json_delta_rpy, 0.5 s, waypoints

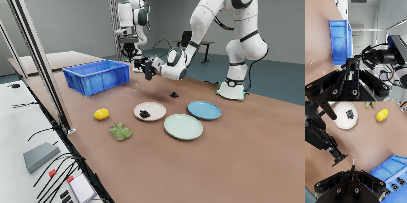R 453 -96 261, -1 0 -100, 82 -57 -1, 2. L 433 -16 246, 2 -100 0, 0 0 100, 18. Camera 1082 696 479, -64 -59 -49, -67 74 0

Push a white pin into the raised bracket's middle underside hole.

{"right": {"position": {"x": -21.5, "y": 15.1, "z": -3.0}, "rotation": {"roll": -0.6, "pitch": -0.6, "yaw": -2.5}, "grip": 0.00}, "left": {"position": {"x": -0.1, "y": -0.1, "z": 0.4}, "grip": 0.00}}
